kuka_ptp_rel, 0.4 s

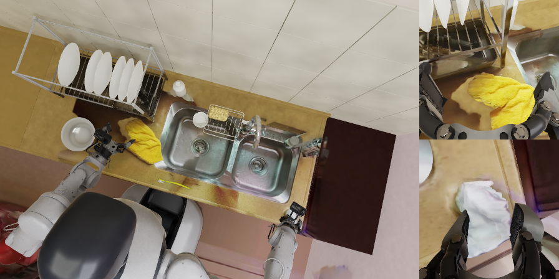R joints 2 10 -38 -90 -8 13 21, 266 -657 22, 37 -32 -87, -20 -94 26, 53. L joints 127 -66 -90 -135 72 7 -13, 349 239 182, 94 -16 -31, -17 -99 0, 121. Camera 337 -190 1379, 10 5 -99, 38 -92 0

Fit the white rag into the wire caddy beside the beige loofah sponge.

R: PTP_REL {A1 0.03, A2 9.26, A3 9.22, A4 -11.44, A5 -10.64, A6 -0.48, A7 10.22}
R: GRIP(12.1)
